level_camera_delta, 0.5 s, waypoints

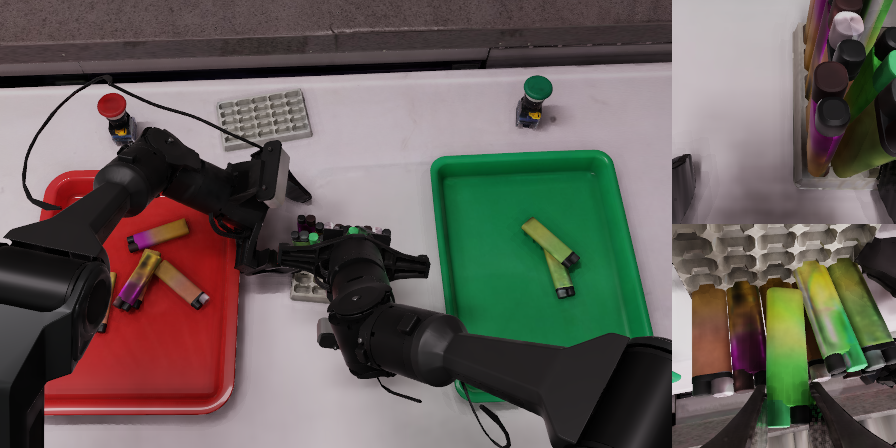R 13 776 352, -7 70 71, -99 -14 5, 22. L -51 851 397, 71 70 -7, -7 -4 -100, 99. Camera 871, 0 90 43, 100 0 0

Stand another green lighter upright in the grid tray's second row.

R503511499500494503489 L498503498500502502501
